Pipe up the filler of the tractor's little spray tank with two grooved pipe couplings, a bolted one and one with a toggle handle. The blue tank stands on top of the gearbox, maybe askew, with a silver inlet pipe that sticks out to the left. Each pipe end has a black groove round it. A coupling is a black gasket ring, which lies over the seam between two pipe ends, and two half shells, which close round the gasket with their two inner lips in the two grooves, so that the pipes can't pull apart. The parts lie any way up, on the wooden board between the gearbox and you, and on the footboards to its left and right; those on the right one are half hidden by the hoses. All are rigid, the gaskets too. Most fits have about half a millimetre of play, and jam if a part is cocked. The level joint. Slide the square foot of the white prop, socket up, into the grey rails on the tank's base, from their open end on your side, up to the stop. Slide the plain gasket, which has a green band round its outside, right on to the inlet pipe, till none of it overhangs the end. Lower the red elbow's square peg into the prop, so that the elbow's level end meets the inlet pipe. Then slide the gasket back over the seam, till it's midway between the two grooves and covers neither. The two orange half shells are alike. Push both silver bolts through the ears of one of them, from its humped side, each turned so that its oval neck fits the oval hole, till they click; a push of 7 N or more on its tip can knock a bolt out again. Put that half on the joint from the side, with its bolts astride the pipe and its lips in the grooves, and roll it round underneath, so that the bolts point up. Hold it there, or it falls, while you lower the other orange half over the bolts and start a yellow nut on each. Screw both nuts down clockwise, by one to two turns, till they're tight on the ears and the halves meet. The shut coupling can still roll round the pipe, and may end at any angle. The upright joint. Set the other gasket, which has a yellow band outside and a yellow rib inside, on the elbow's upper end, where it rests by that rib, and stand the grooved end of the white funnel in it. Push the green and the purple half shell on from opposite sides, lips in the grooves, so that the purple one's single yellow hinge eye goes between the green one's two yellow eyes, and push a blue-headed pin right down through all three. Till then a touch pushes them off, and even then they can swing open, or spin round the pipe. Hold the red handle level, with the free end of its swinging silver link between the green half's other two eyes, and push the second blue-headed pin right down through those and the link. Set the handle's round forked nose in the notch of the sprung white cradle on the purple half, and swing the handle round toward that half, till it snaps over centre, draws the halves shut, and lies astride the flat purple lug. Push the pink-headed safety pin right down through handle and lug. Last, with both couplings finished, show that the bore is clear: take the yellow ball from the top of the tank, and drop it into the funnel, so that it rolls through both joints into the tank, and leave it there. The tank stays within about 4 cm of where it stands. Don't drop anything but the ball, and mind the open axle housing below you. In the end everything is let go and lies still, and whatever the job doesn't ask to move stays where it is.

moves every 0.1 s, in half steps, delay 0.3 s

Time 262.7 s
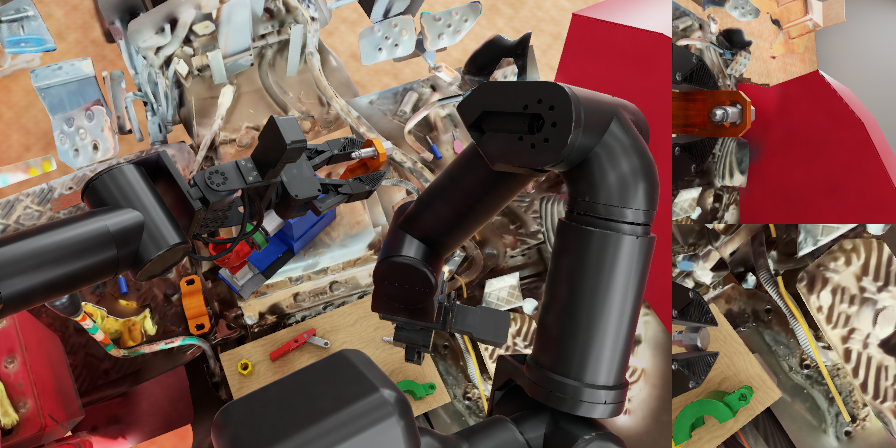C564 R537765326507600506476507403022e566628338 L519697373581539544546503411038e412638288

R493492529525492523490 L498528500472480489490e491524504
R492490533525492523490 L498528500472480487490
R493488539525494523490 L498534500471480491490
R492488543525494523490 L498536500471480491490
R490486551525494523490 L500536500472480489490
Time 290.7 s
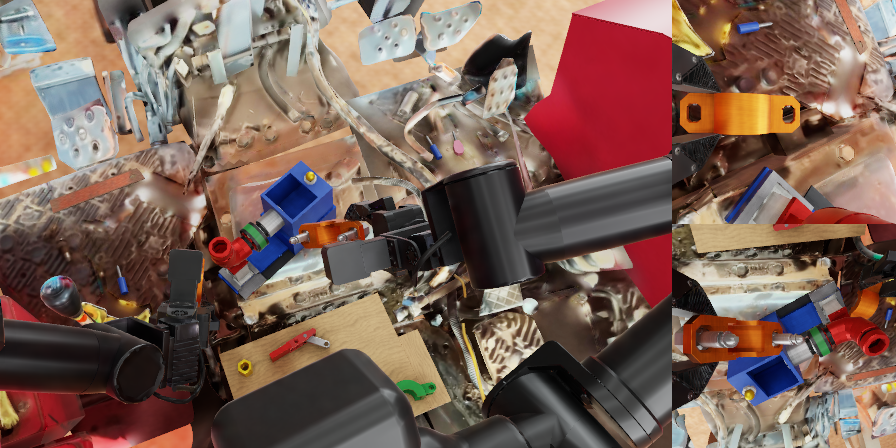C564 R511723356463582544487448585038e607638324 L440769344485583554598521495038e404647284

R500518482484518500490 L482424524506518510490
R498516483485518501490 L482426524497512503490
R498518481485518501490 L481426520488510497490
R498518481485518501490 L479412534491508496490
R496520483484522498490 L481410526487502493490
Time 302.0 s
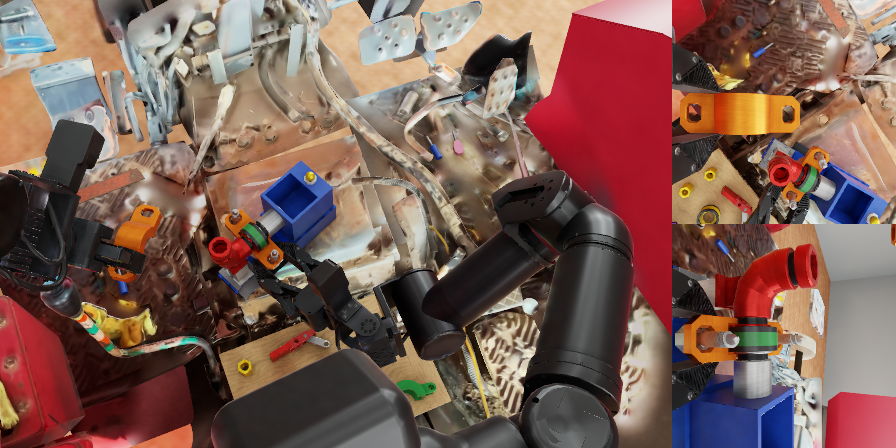C564 R473752361432530567570500571038e580685341 L431707339512597522597494475038e414605256

hold
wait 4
L515500508497510503490
L529498517494518507490
L545498525492528508490
L549500526491534510490
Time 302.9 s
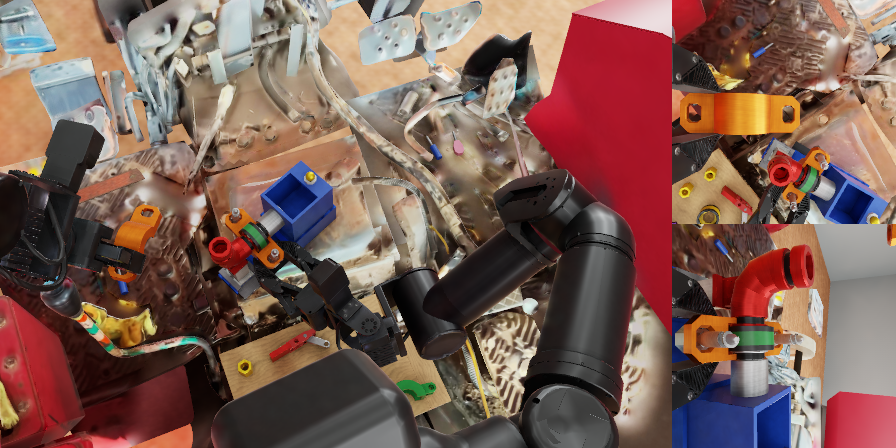C564 R473751361432530567570500571038e580684342 L431707339512597521596494473038e416605258

L550504524491536510490
L546506521491536510490e520524552
L542506521490536508490e511530550
L545508519491538504490
L539510516491538504490
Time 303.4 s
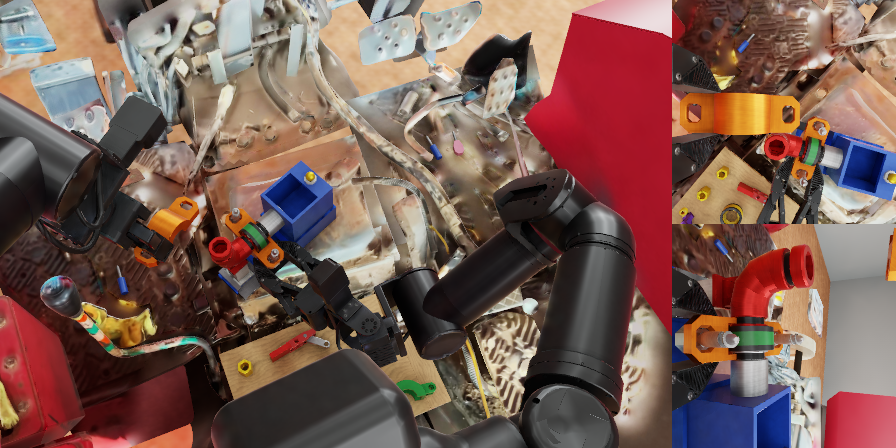C564 R473751361432530567570500571038e580684342 L441706345507599511584500446038e424607269

L534508514491538504490
L529508515493536504490e507522529
L530510513493536502490e500524527
L532512512494538501490
L525510514494538501490
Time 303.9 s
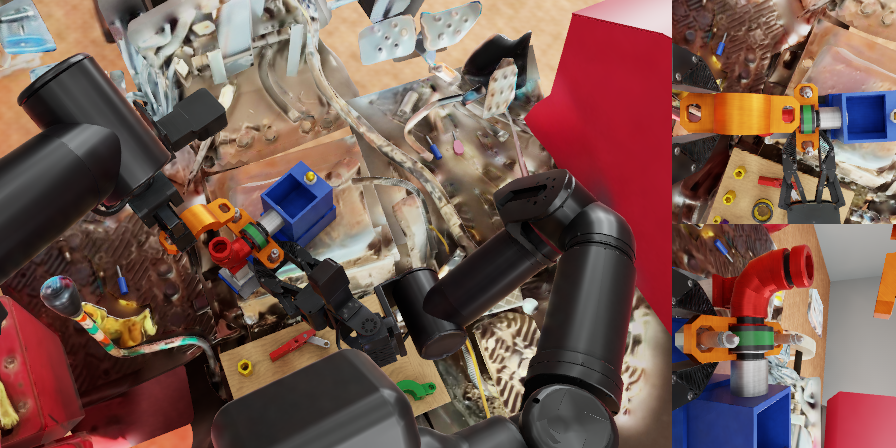C564 R473751361432530567570500571038e580684342 L449707350504600502562499421038e428612278

L523510514494538501490
L519512515496536501490e495526521
L519512515496536501490e489530522
L527514517497538497490
L522514518497538497490
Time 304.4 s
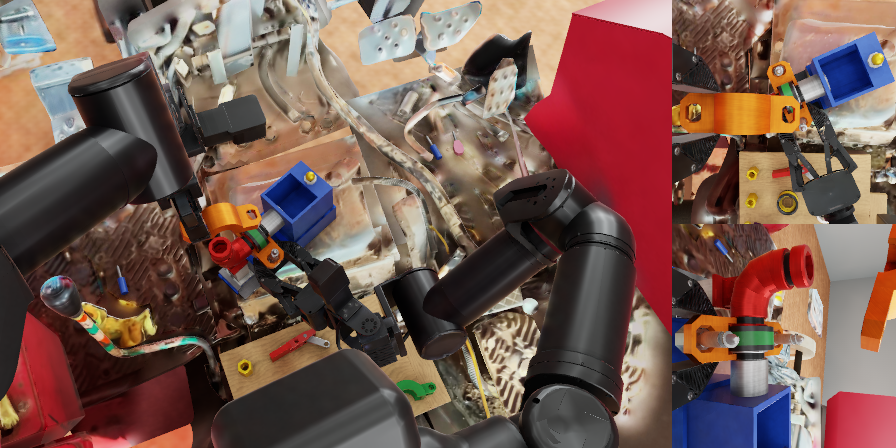C564 R473751361432530567570500571038e580684342 L455709354502600496531496405038e429616283

L521514517497538497490
L516518520499536498490
L516520520499536498490e489538522
L516522518500536498490e486544523
L522524518499536496490
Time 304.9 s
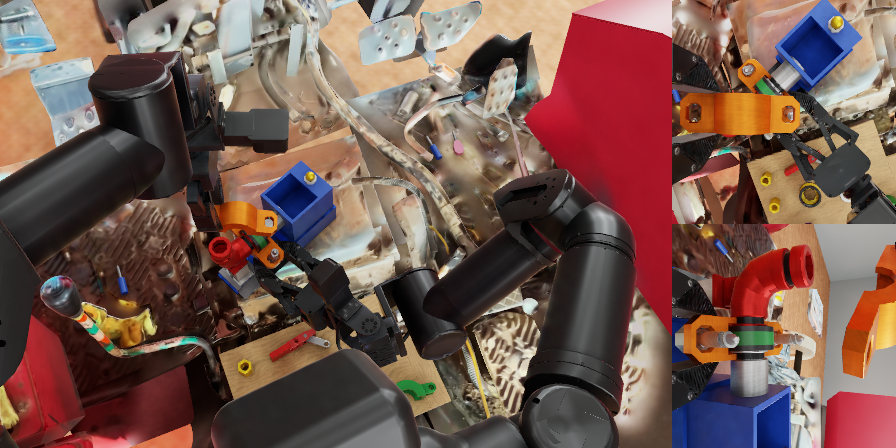C564 R473751361432530567570500571038e580684342 L461711359503600494496494400038e428623288

L519524517499536496490
L516526518501538496490
L515532516501538496490
L513534515501536496490e495554521
L508524508500520498490e492542515
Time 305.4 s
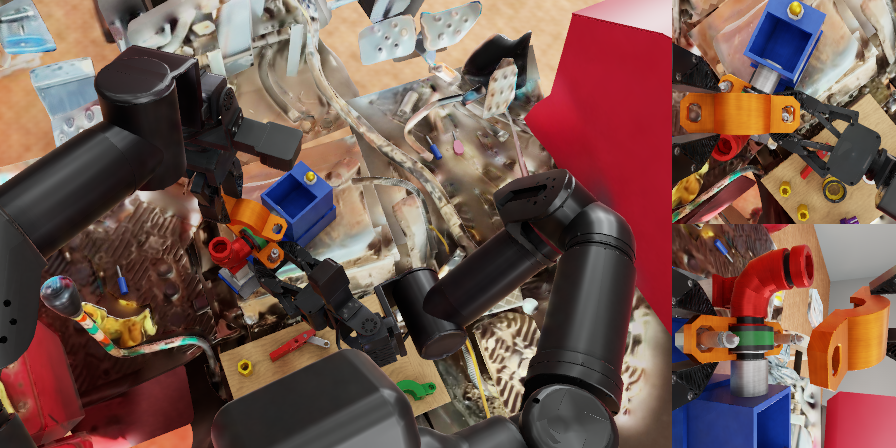C564 R473751361432530567570500571038e580684342 L464716365503600494462495408038e426632293

L509524504499516496490
L507522506500520498490
L505524505500518498490
L507520504500516498490
L503516503500512498490e492530506
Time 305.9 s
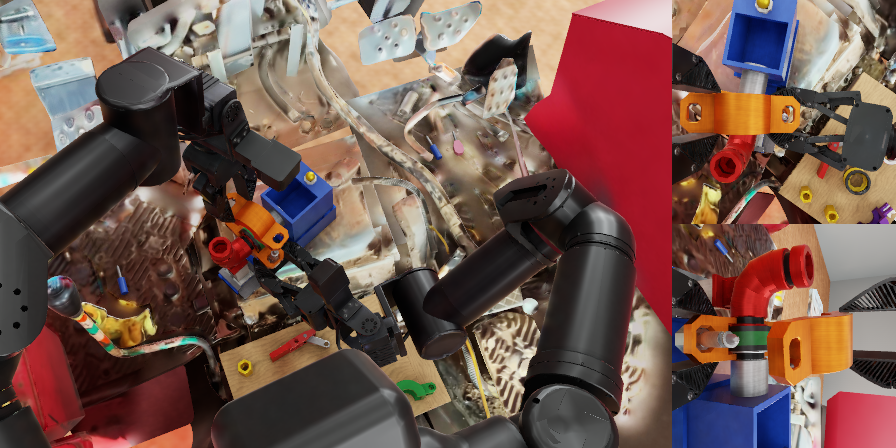C564 R473751361432530567570500571038e580684342 L465722368503600495442497419038e425641296

L504516501500512500490e490532506
L506518499500512498490
L504518501500510498490
L502510500
L502504500
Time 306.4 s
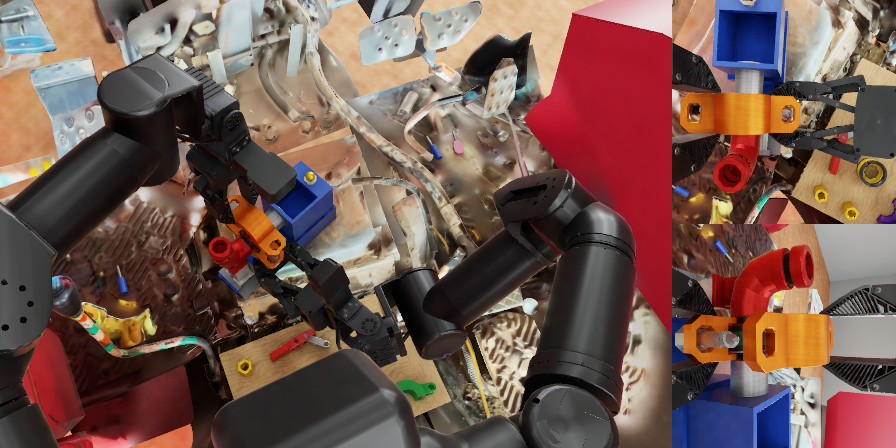C564 R473751361432530567570500571038e580684342 L466727368503600495432498427038e425647298

Le496510501
Le496508501
L505500497
hold
hold
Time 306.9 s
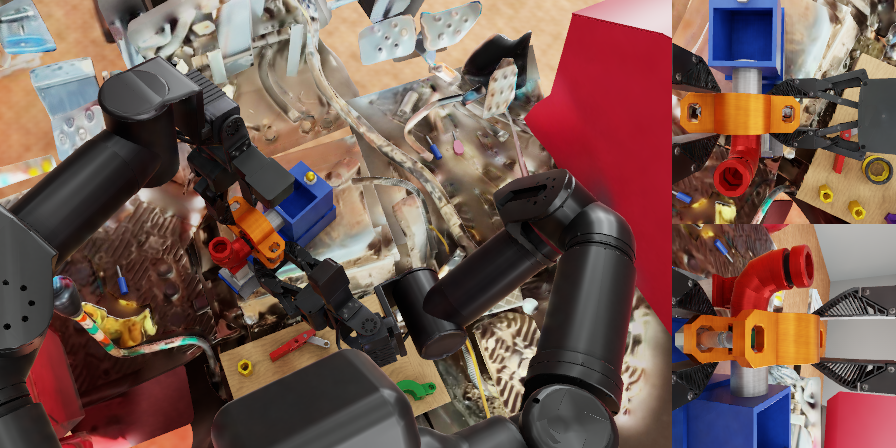C564 R473751361432530567570500571038e580684342 L466728369503600495431499428038e425649298

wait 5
L498506500
L498510500
L500512500
L498512500
L498510500e490516500
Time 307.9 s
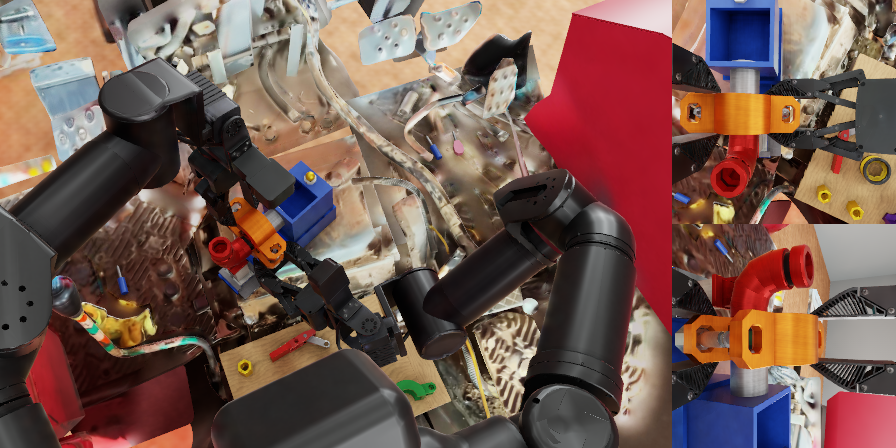C564 R473751361432530567570500571038e580684342 L466728368503600495430499428038e424650298

L498508500e490518500
L502508499
L500508500
L500504502
L500502502
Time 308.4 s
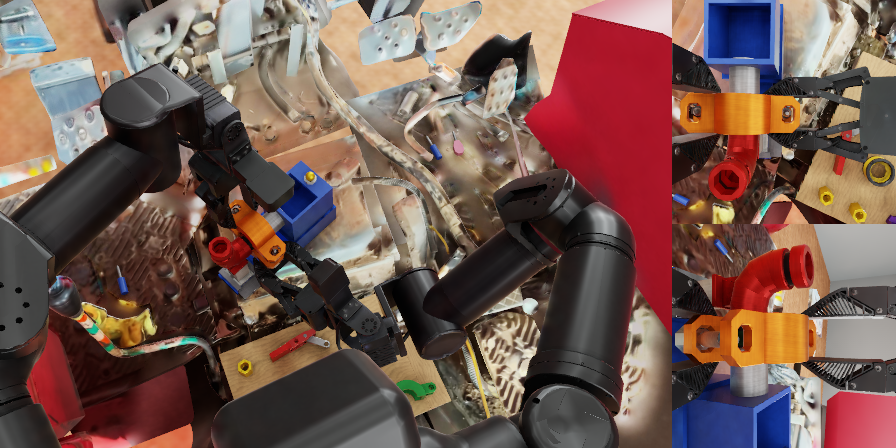C564 R473751361432530567570500571038e580684342 L466731368503600495430499428038e424652299

L497500503e494514499
L497500503e494516501
L501504502
L500506502
L500504500
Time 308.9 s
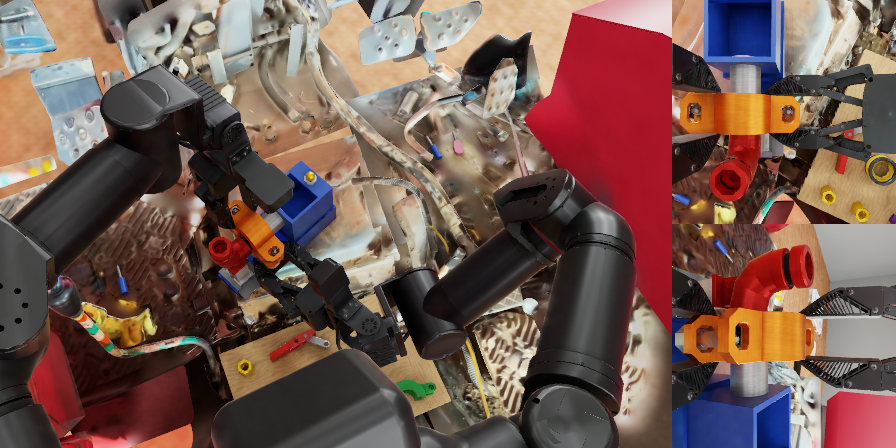C564 R473751361432530567570500571038e580684342 L465731369503600495430499428038e423654299

hold
L502502499
L502502499
L500504500e494514499
L500504502e494516499
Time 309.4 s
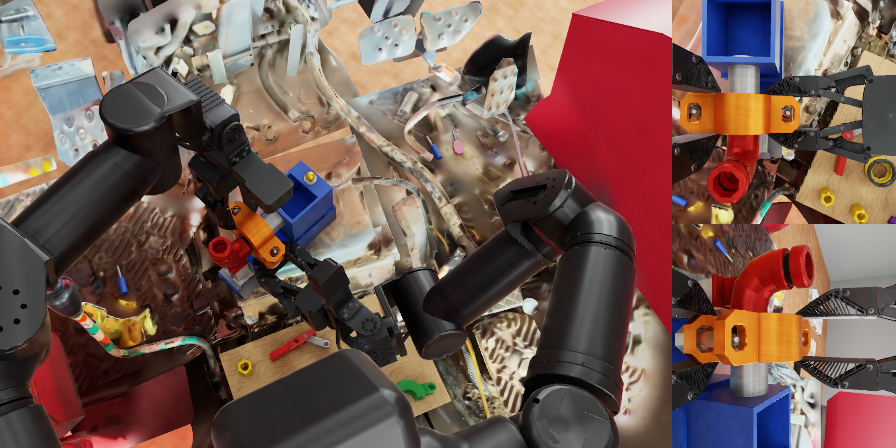C564 R473751361432530567570500571038e580684342 L466732369503600495430499428038e423656299

L500508500
L498508501
L498510501
L498510501
L498512501
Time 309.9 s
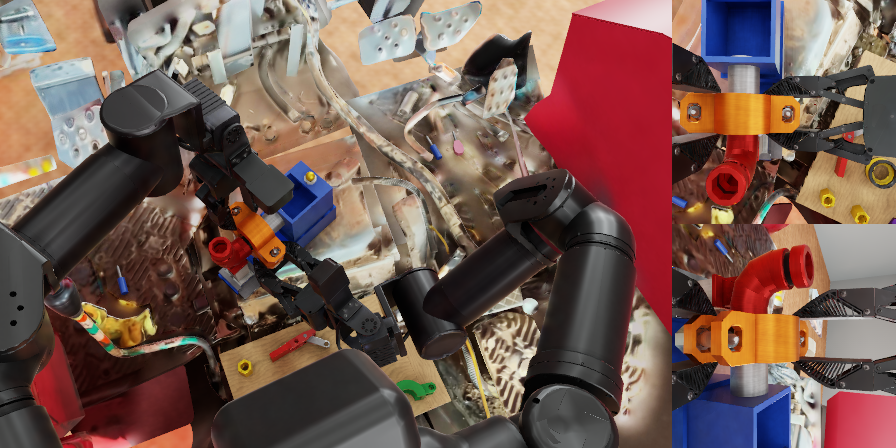C564 R473751361432530567570500571038e580684342 L466733369503600495430499428038e423657299

L500512502
L500514502
L500514502
L498512501
L498508500
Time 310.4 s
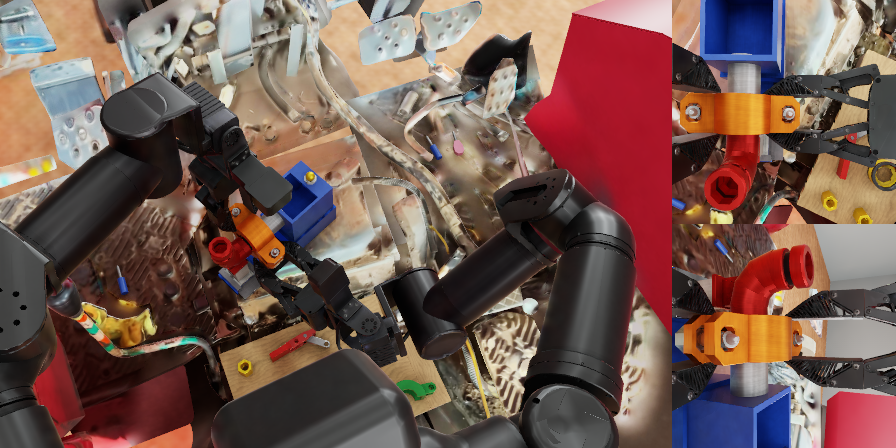C564 R473751361432530567570500571038e580684342 L465735369503600495431499428038e423659299

L498508500
L498508501e496514499
L498508501e496516499
L498508500
L498508500
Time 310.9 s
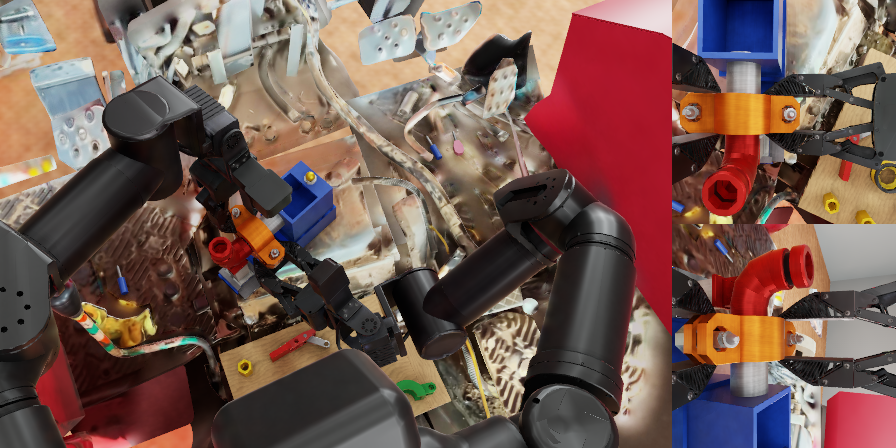C564 R473751361432530567570500571038e580684342 L465737370503600495430499428038e423660299

L498506500
L498504500
hold
hold
hold
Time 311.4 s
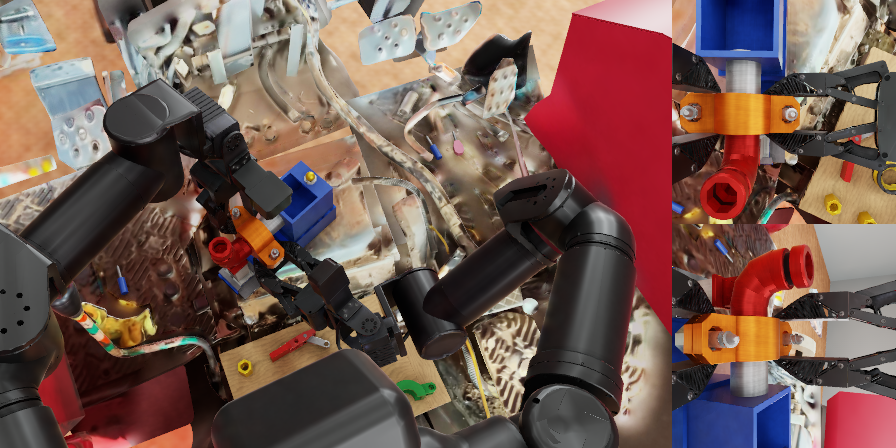C564 R473751361432530567570500571038e580684342 L465738370503600495430499428038e423662299

L500500500
hold
hold
hold
L500500500500500500514
L500500500500500500507
L500500500500500500505
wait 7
L500488500
L500478502
L499464504
L499456504
